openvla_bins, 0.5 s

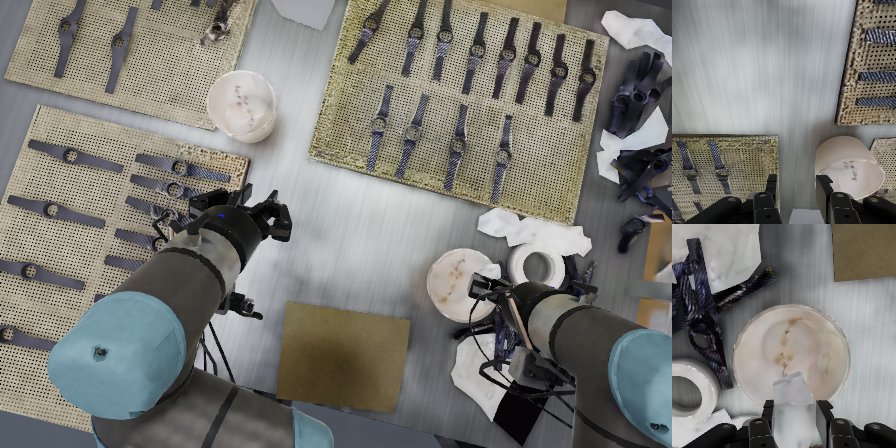R 263 101 546, 1 -10 100, -97 -25 -2, 37. L -116 -43 485, 11 -46 88, -97 -25 -1, 36. Camera 708, 4 -10 -99

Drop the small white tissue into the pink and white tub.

127 130 149 128 128 128 0 128 128 128 128 128 128 104
